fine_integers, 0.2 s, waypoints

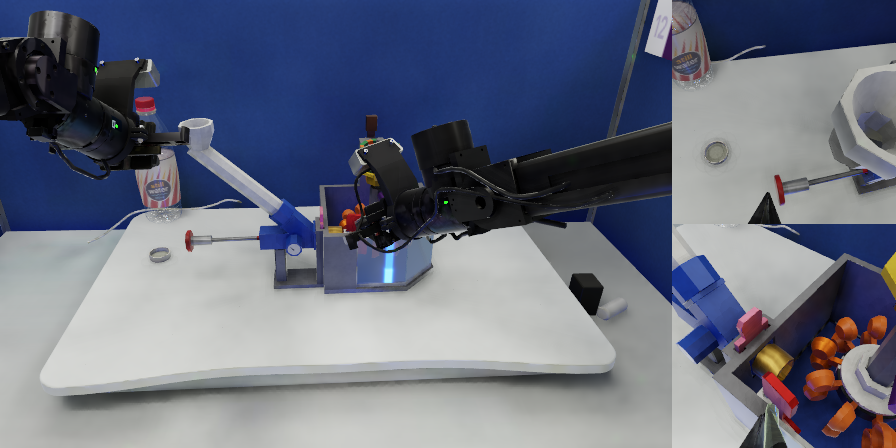R 414 -50 121, 69 53 -50, 61 -79 0, 0. L 440 221 212, 76 -25 -60, -23 -97 10, 0. Camera -209 29 465, 88 -6 -48, -7 -100 0
41416,-5005,12111,-23355,-7943,-13524,0,43987,22074,21191,26368,-2471,12947,0

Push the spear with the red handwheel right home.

41419,-5000,12103,-23328,-7961,-13521,0,44321,22316,18078,25080,-3513,13842,0
